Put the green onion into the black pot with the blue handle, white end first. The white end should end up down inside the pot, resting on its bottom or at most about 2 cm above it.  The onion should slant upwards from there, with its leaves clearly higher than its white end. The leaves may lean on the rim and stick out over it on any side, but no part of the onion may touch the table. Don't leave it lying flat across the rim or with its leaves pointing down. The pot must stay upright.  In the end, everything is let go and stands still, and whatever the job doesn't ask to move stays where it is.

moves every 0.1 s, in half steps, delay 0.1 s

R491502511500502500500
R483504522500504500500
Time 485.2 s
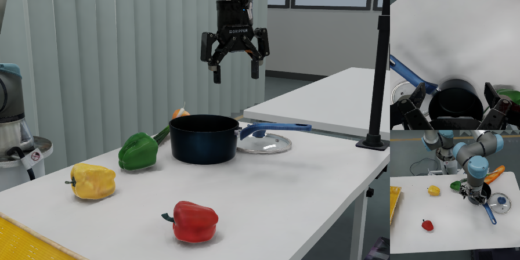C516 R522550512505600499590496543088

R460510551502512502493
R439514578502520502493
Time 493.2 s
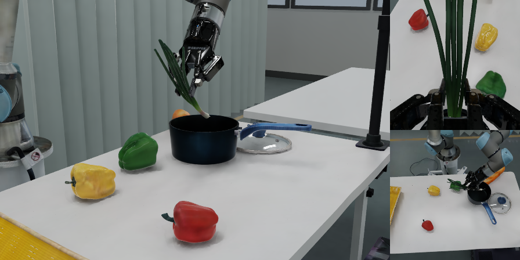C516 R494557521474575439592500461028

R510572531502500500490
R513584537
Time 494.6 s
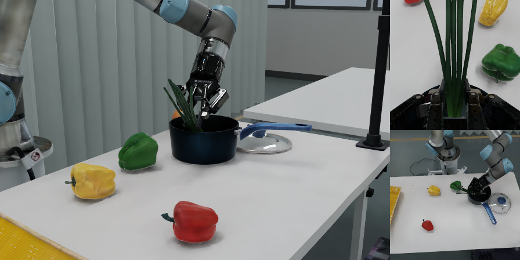C516 R498577530474576440592500461028

R498504502
R498502502
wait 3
R498500500502500500522
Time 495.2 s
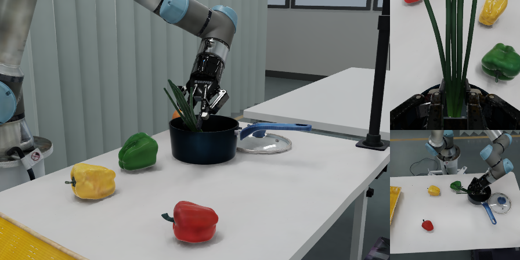C516 R498578531474576440592500461028

R498500500502500500522
R501492506502500500522
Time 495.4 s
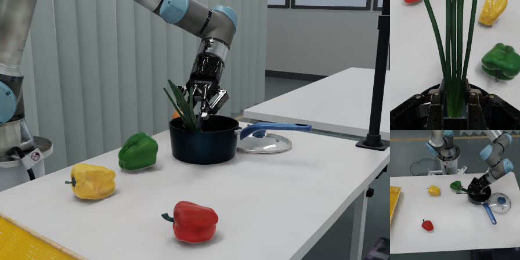C516 R498578531474576440592501461028

R505482511502500500522
R511458527500500500516
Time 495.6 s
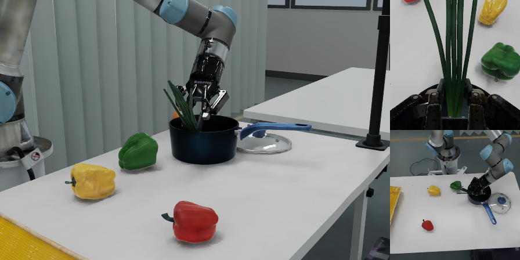C516 R497578531474576440592501461041

R519436540
R525408553
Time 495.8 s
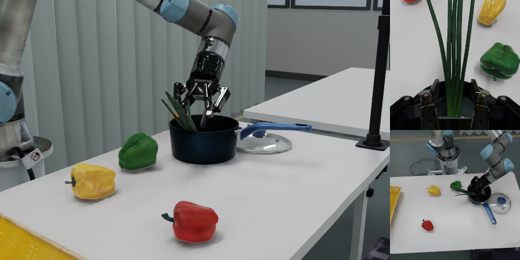C516 R498576532474576440592501461050

R528386563
R525380559
